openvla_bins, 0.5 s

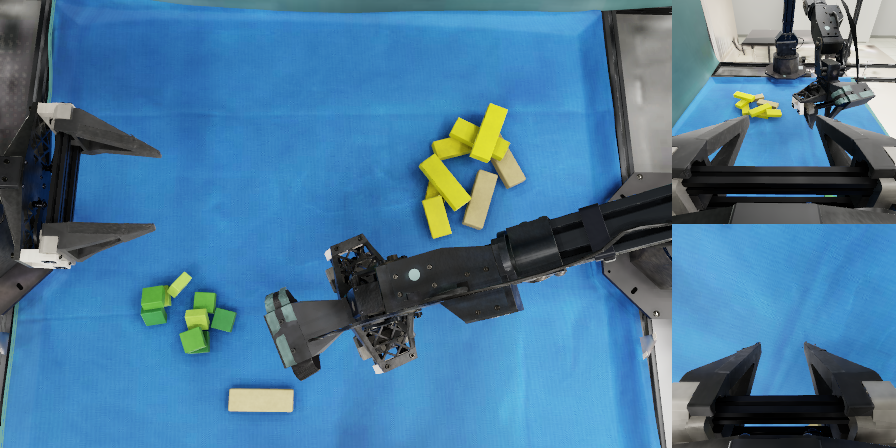R 29 108 720, -14 25 96, -39 -90 18, 42. L -183 -34 542, 99 3 12, 0 97 -24, 68. Camera 801, 2 -23 -97

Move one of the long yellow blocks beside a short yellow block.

156 90 132 132 125 97 154 128 128 128 128 128 128 255
